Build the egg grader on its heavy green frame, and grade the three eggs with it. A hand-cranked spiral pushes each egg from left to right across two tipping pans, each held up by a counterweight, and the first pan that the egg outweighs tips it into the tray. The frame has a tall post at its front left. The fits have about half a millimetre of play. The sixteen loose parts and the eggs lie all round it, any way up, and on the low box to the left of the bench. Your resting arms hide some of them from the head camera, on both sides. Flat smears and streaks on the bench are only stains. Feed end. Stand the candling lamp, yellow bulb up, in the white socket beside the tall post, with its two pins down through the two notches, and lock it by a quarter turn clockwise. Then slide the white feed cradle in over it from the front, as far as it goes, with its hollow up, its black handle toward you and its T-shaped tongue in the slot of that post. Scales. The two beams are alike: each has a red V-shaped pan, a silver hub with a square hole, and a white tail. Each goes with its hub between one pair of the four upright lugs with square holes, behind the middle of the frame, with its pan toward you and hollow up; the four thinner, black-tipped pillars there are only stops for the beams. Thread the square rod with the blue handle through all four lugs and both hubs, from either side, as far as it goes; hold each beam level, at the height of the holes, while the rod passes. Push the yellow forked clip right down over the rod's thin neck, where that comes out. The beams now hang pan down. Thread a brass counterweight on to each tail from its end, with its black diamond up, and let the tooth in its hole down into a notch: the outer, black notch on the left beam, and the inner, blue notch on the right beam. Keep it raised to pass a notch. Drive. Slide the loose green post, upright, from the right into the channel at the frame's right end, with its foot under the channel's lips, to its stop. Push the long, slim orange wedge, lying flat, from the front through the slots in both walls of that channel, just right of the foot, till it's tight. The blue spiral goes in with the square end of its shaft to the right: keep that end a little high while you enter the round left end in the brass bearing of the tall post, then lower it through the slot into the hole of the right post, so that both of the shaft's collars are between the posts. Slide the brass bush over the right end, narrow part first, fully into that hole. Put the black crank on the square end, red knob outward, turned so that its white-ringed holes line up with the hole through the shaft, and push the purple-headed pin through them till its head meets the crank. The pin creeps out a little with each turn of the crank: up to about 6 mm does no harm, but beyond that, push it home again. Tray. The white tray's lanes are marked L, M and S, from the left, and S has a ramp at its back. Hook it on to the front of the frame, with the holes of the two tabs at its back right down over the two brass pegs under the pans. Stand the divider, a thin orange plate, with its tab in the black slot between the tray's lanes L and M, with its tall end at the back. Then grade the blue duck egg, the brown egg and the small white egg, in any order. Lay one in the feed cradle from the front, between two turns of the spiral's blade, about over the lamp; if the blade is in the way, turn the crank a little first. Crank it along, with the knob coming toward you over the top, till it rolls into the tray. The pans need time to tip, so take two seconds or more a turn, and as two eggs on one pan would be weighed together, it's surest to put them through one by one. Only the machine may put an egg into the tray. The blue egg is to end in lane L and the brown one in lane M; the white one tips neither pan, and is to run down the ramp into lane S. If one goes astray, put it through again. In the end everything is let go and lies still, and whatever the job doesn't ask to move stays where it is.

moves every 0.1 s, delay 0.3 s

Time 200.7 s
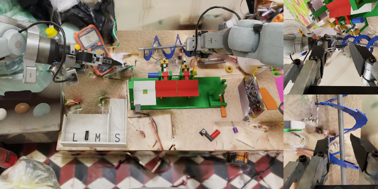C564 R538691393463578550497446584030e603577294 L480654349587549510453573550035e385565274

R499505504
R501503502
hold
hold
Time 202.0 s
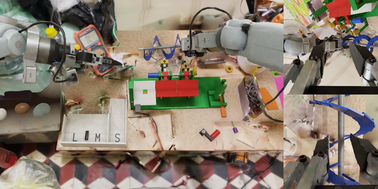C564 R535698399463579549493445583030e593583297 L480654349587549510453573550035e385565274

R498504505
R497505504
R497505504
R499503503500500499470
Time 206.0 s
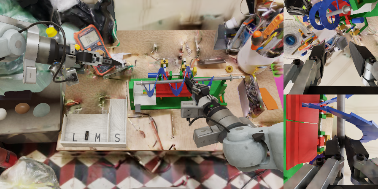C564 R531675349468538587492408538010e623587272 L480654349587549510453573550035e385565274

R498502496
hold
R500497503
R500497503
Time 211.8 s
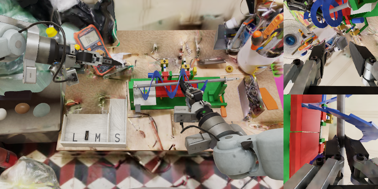C564 R526676348468534589491406532010e619592273 L480654349587549510453573550035e385565274

R494501499
R495500499
R497501499
R498501499e499502499
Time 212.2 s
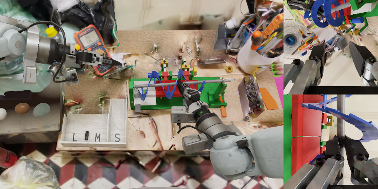C564 R525677348469534589491406533010e616590277 L480654349587549510453573550035e385565274

R499501498e500502499
R499501498
R499501498
R499501498
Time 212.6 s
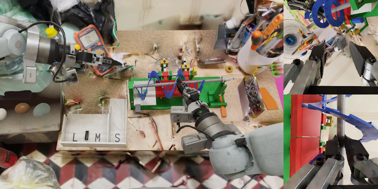C564 R525677348469534589490406532010e614589280 L480654349587549510453573550035e385565274

R499501498
R499501498
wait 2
R499502499501500501491
R499503499501500502491
R499504500500500503491
R499503500
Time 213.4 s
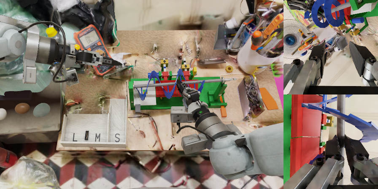C564 R525677348468533589491406532010e614589280 L480654349587549510453573550035e385565274

R499503500500500502491e496499504
R499503500e495499505
R499503501500499502491
R499503501
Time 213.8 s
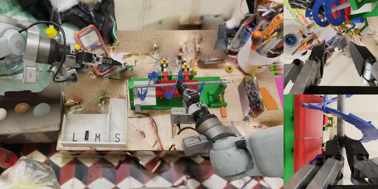C564 R525678348467532589495406532010e614590279 L480654349587549510453573550035e385565274

R499503500500500502491
R499503500500500502491
R499503500500500503491e495501504
R499503501e494500505
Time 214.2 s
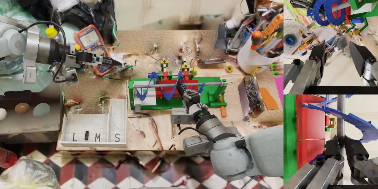C564 R525679348466531589497405532010e613590280 L480654349587549510453573550035e385565274

R499501501
hold
hold
hold
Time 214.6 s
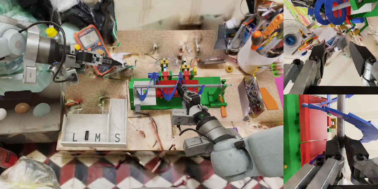C564 R525680348465531589500405532010e612590281 L480654349587549510453573550035e385565274

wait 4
R499501500
R500501499
R500501499500501500514
R500501499500501500510
R500501500499500500508
R502499502
R503498503
R503499502
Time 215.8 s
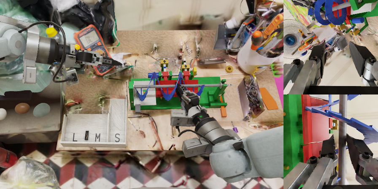C564 R524681347465531588500406533019e612591281 L480654349587549510453573550035e385565274

R504500502
R503500502
R503500502
R503499502
R503499502
R503500502
R504500502
R504500502
R503499502
R503499502
R504500502
R504500502
R504500502
R504499502
R504499502
R502500502
R502500502
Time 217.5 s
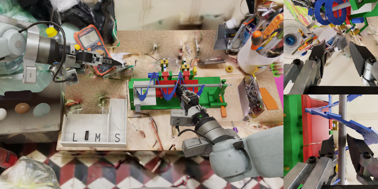C564 R524681347465531588500406533019e612590281 L480654349587549510453573550035e385565274

R502499502
R501499502
hold
R501499501
hold
R501499502
R501499502
R501499501
R501499501
R507495489
R512491476
R515490468
R513490466
R513485482500506504529
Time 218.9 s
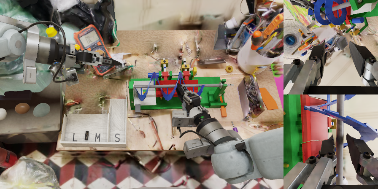C564 R526678343465531589500405533019e614590279 L480654349587549510453573550035e385565274

R513482497501511508529
R510479513501514511522e501509493
R509481521501516512507e497510496
R505478526502516512500
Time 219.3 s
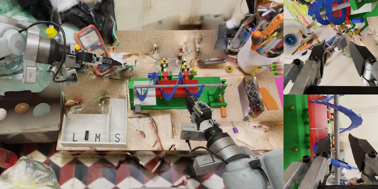C564 R531674335469530590505406533033e619589274 L480654349587549510453573550035e385565274

R505480525501516512500
R508481525501516512500
R508482525502516513500
R510484525502516512500
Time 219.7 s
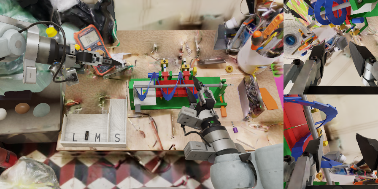C564 R534667343485525596527408528047e618594272 L480654349587549510453573550035e385565274

R512486525501516512500
R514488525501516512500
R516489525502516512500e489518492
R518493524502516512500e489519491
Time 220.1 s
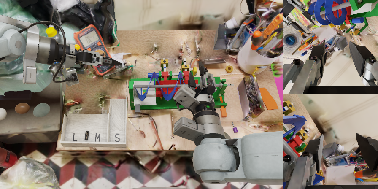C564 R539660354505523597550415517047e614601270 L480654349587549510453573550035e385565274

R522497523501516512500
R523498524501516512500
R524499524501517512500
R524500523501517512500e484517495
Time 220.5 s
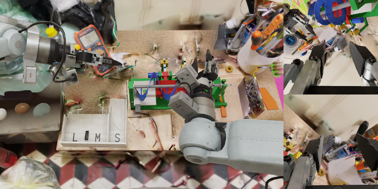C564 R544657362520523595565424505047e610606268 L480654349587549510453573550035e385565274

R525500523501516511500e483517494
R526501523500517512500
R526501523500517512500
R524499522501517512500
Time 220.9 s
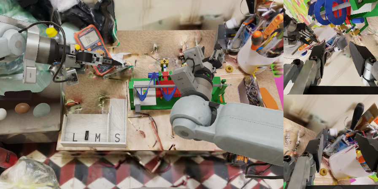C564 R552656371537527589576436488047e604611268 L480654349587549510453573550035e385565274

R525500522501517511500e476512501
R522504518501517511500e473514499
R521512512501517512500
R518517507500517512500
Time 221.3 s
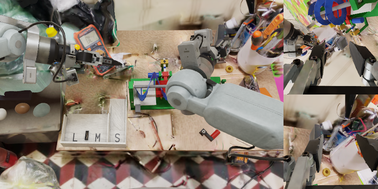C564 R562656381552535578581452467047e595616270 L480654349587549510453573550035e385565274

R516519504500517512500
R513521501501516512500e471510500
R513524498500516511500e471510498
R511531493499517512500
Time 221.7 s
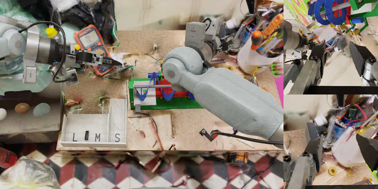C564 R568662384562545565579467448047e584620271 L480654349587549510453573550035e385565274

R509532492500517512500
R509531491500517512500
R508531491500517512500
R508530491500516511500
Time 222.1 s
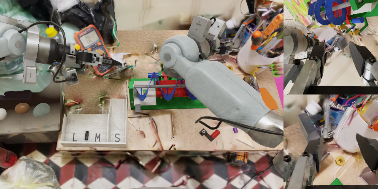C564 R571673383566555551570481431047e574622272 L480654349587549510453573550035e385565274

R507531491500516511500
R508528492500515511500
R507523493500512509500
R505515495500508505500
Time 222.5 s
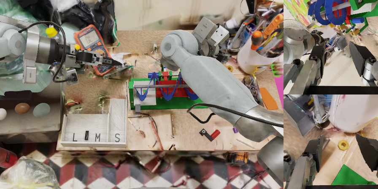C564 R573685379566566537554492416047e567622274 L480654349587549510453573550035e385565274

R503513496499506504500e501494508
R502512497500506505500e503493509
R507508499500506503500
R506507497500505502500
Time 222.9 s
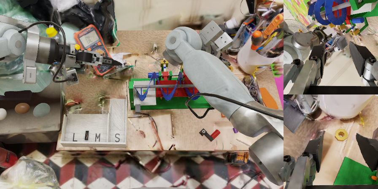C564 R573693377563573528543497410047e564620276 L480654349587549510453573550035e385565274

R503507498500504503500
R501508498500503503500
R503508497500504503500e505495506
R502508497500504503500e506494507
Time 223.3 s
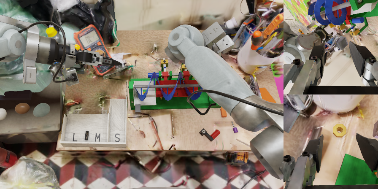C564 R575696377562575525538500407047e564618278 L480654349587549510453573550035e385565274

R506503500500503501500
R504501500
R502500500
hold
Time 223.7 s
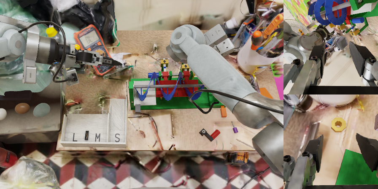C564 R575698376560577522533501406047e565617279 L480654349587549510453573550035e385565274

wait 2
R506507502
R511512503
R511510501
R508509501500502500500
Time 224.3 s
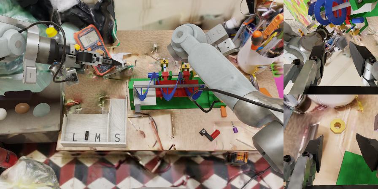C564 R576699376559578522533502406047e565617280 L480654349587549510453573550035e385565274

R507508502
R507508501e502493508
R506506500e504493507
R508502503
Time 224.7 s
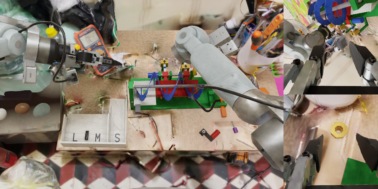C564 R579703377560578521531502405047e565616281 L480654349587549510453573550035e385565274

R507504502
R506506501
R505506501
R503504500
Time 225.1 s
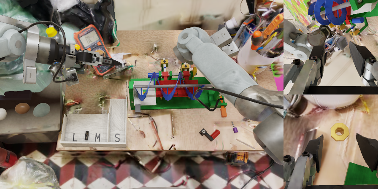C564 R581705378560578521531502405047e565614283 L480654349587549510453573550035e385565274

R502502500499500500460
R500500500500500500460e503495505
R500500500500500500462e504496504
R503498501500499498473
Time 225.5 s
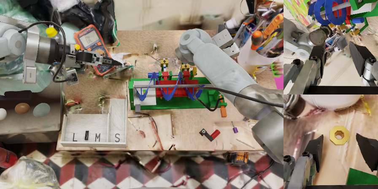C564 R583707378560578520531501405038e564613284 L480654349587549510453573550035e385565274

R502499501500500499473
R501499501500500500473
hold
hold
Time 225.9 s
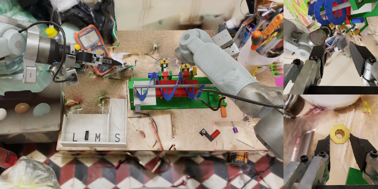C564 R583707378560578520531501405028e565612285 L480654349587549510453573550035e385565274

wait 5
R500488495501498501490
R499475491502497503490
R497472483506494509490
R492474475509491515490
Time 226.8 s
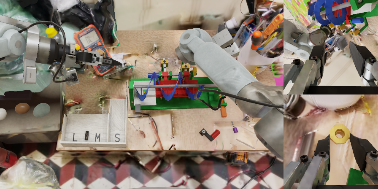C564 R583705377559578520531501405028e570614281 L480654349587549510453573550035e385565274

R494480473510490517490
R493482479510490517490
R492484485510490517490e547497456
R496487486509491516490e543493458
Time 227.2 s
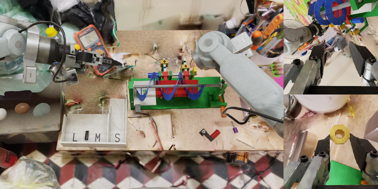C564 R583697367543584532538516409028e592619266 L480654349587549510453573550035e385565274

R499489488509491515490
R498491489509491515490
R500492489509491515490
R500493489508492516490
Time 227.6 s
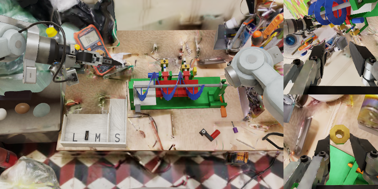C564 R580692362516586548544537418028e610618247 L480654349587549510453573550035e385565274

R502494489508492516490
R502494489508492515490
R503495488508492515490
R502496489508492515490
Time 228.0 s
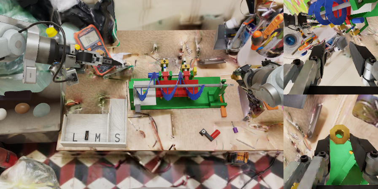C564 R579688359489580559542558430028e621613232 L480654349587549510453573550035e385565274

R505498489507492515490
R505498489507492515490
R506498489508493515490
R505499489507493515490
